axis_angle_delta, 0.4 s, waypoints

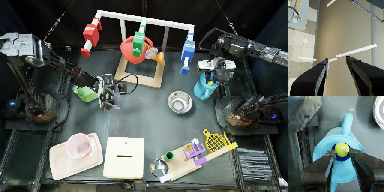R 126 -320 136, -27 -6 -96, 2 100 -7, 20. L -49 90 247, -63 -64 43, 63 -10 77, 27. Camera -317 -1 840, 45 -1 -89, 2 -100 2

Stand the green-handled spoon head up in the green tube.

right position: 0.0 0.0 1.2; rotation: -0.39 0.54 0.75 0.4; gripper: 0.0
left position: 0.0 0.1 0.1; rotation: 0.14 -0.83 -0.54 0.2; gripper: 2.7
